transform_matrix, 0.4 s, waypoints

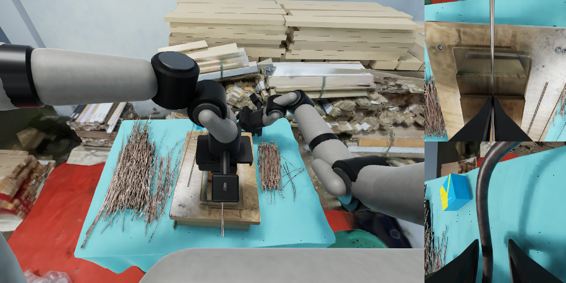R 632 -12 29, 33 71 -63, 9 -68 -73, 29. L 331 39 157, 1 0 -100, 2 100 0, 3. Base. Camera 64 60 530, 70 0 -71, 0 -100 0
right matrix: 0.940 0.086 0.329 0.632 -0.185 -0.683 0.707 -0.012 0.285 -0.725 -0.626 0.029; gripper: 0.029
left matrix: -1.000 0.016 0.009 0.331 0.016 1.000 0.002 0.039 -0.009 0.002 -1.000 0.157; gripper: 0.003
base: 0.000 0.000 0.000

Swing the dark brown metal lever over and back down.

right matrix: 0.940 0.094 0.329 0.633 -0.181 -0.680 0.710 -0.010 0.290 -0.727 -0.623 0.031; gripper: 0.014
left gripper: 0.000
